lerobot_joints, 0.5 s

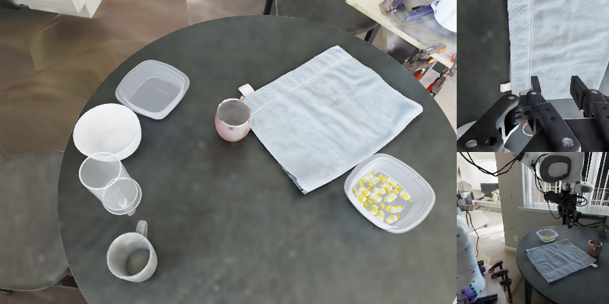R joints -1 -13 -20 -132 4 128 -15, 487 -165 318, 18 6 -98, 12 99 8, 40. Camera 1140 153 763, -30 -35 -89, -74 67 -1
{"j1.pos": -1.1, "j2.pos": -13.0, "j3.pos": -19.5, "j4.pos": -131.9, "j5.pos": 4.1, "j6.pos": 128.0, "j7.pos": -14.9, "grip.pos": 45}

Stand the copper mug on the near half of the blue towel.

{"j1.pos": 0.4, "j2.pos": 17.7, "j3.pos": -18.1, "j4.pos": -107.4, "j5.pos": 21.9, "j6.pos": 134.4, "j7.pos": -21.2, "grip.pos": 45}
